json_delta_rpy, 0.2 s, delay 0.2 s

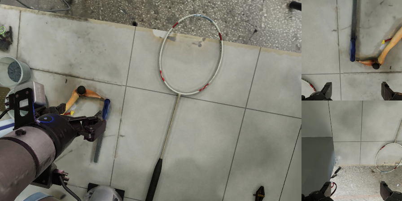R 373 -272 417, 47 0 -88, 2 100 1, 88. L 384 246 198, 17 1 -99, 3 100 2, 88. Camera 500 55 642, -13 6 -99, 18 -98 -9

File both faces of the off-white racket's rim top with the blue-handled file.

{"left": {"position": {"x": -2.7, "y": -0.2, "z": -4.1}, "rotation": {"roll": -0.1, "pitch": 0.4, "yaw": 0.0}}}
